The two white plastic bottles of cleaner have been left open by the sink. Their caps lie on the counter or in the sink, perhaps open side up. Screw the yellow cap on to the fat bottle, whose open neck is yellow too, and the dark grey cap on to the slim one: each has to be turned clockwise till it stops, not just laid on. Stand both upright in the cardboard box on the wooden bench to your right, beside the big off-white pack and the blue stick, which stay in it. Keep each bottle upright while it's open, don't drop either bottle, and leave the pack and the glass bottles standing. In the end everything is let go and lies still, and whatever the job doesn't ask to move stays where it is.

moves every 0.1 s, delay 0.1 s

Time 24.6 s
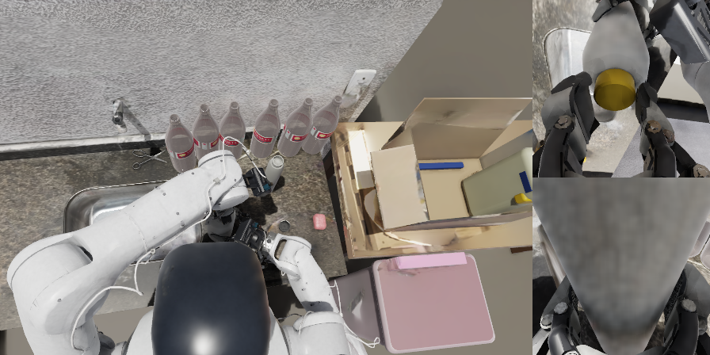C570 R496761309409506541541499591085e591767215 L500726307500600501532501405037e443640258

L499506497499520501490e502501501
L498506498499519501490
L498506497499519501490
L498506497498519501490
L498506497498519501490
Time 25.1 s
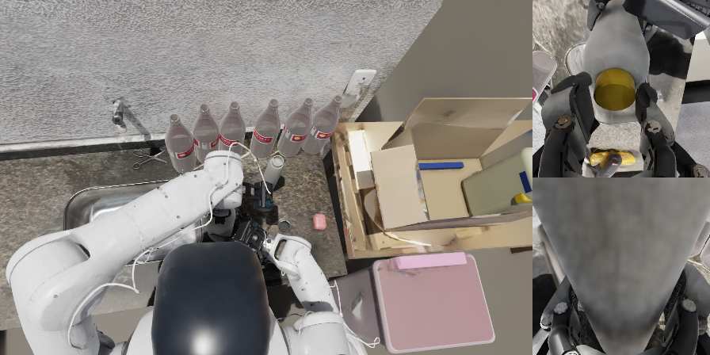C570 R496761309409506541541499591085e591767215 L500726307500600502496502400037e441641259

L499506498499519500490
L499506498499519500490e485512518
L498506497498519501490e483516522
L499506497498511501490
L499506497498503500490
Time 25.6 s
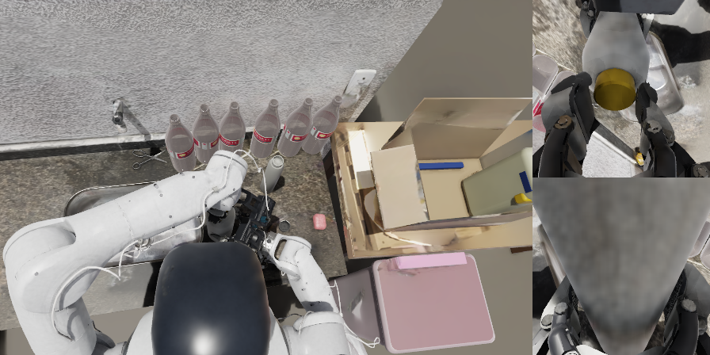C570 R496761309409506541541499591085e591767215 L500726308500600502464502407037e436645265

L499506498
L499506498
L500500500500500500490
hold
L500500500
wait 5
L500500500500500500516
L500500500500500500516
L500500500500500500513
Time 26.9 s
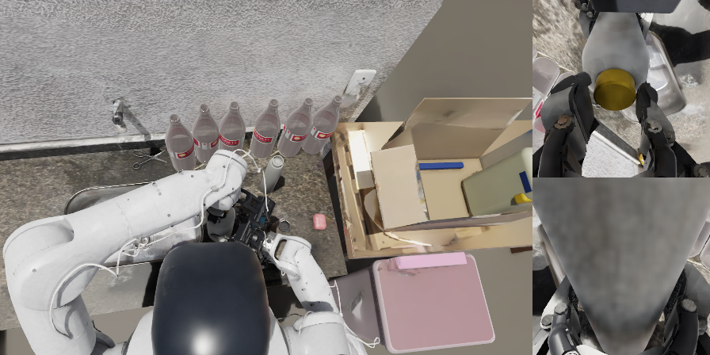C570 R496761309409506541541499591085e591767215 L500726308501600501462501407043e435646265

hold
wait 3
L499500498
L499500497
L500500498500478500500
L500499499500457499500e509491489
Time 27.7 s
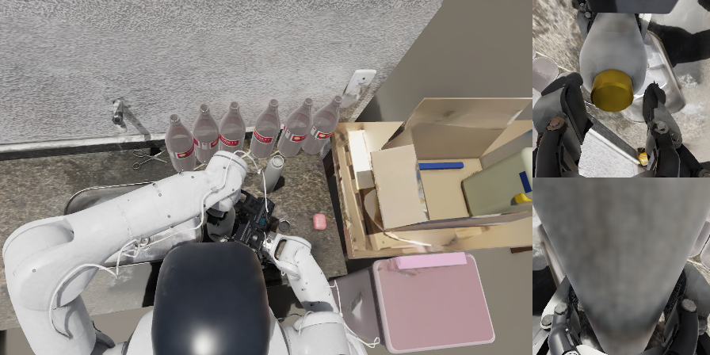C570 R496761309409506541541499591085e591767215 L500726307501600500469501405051e436645265

L497499502501451501500e511491487
L497500501500451501500
L497500502500451501500
L498499502500451501500
L498499502500451501500
